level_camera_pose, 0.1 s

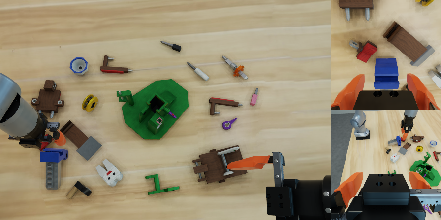R 101 447 0, -75 66 2, 5 2 100, 91. L -276 669 133, 0 99 -10, 100 -1 -6, 62. Camera 756, 0 95 30, 100 0 0
R525612250425566502505502600091 L431667283500599490600499494062

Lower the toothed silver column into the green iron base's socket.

L431668283500599490600499495062
